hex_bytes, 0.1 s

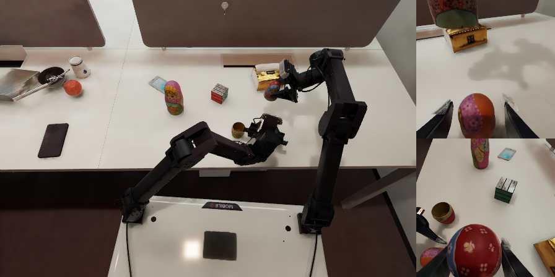R 264 698 638, -83 56 8, 11 2 99, 48. L 254 801 541, 35 30 89, 93 2 -37, 61. Camera 866, 1 86 51, 100 -1 0

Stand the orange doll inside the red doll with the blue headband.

800800800800800800A4D800800800800800800C21
